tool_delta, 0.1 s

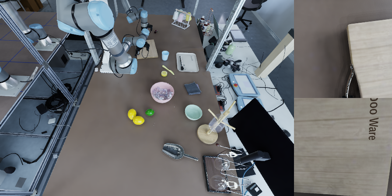R -126 978 1286, -36 93 9, 6 12 -99, 0. L -33 982 1597, 0 100 -1, -1 -1 -100, 8. Camera 1002, 0 82 58, 100 0 0

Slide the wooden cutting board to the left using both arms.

R505474500500500500500 L504474500500500500492
